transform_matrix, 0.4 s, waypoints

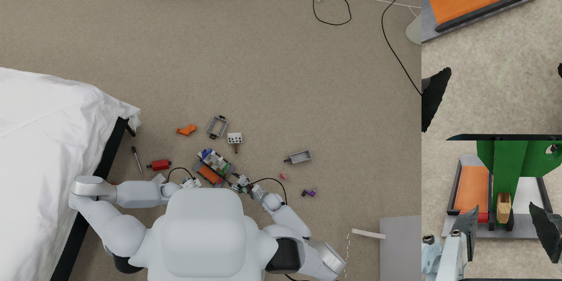R 334 -116 89, 53 69 -50, 79 -62 0, 51. L 276 66 73, 25 -34 -91, -85 -52 -4, 100. Camera 43 -14 1495, 34 0 -94, 1 -100 0
right matrix: 0.309 0.788 0.532 0.334 0.389 -0.616 0.685 -0.116 0.868 -0.005 -0.497 0.089; gripper: 0.051
left matrix: 0.456 -0.854 0.252 0.276 -0.784 -0.519 -0.340 0.066 0.421 -0.043 -0.906 0.073; gripper: 0.100

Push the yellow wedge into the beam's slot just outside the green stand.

right matrix: 0.310 0.787 0.533 0.334 0.387 -0.617 0.686 -0.116 0.868 -0.006 -0.496 0.089
left matrix: 0.078 -0.996 0.035 0.249 -0.960 -0.085 -0.265 0.215 0.267 -0.013 -0.964 0.083; gripper: 0.101
